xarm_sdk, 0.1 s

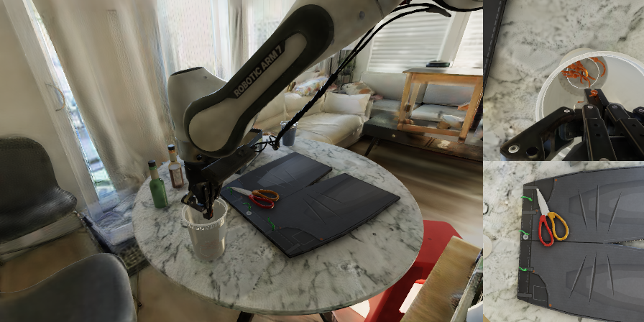R 549 304 125, -1 -2 -100, -31 95 -2, 7. Camera 112 516 515, 72 -53 -45, -61 -79 -3
arm.set_servo_cartesian([548.6, 304.5, 125.2, -179.1, -0.9, -161.7])
arm.set_gripper_position(63)

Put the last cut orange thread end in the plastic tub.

arm.set_servo_cartesian([556.3, 310.9, 114.9, -180.3, -0.1, -161.7])
arm.set_gripper_position(25)
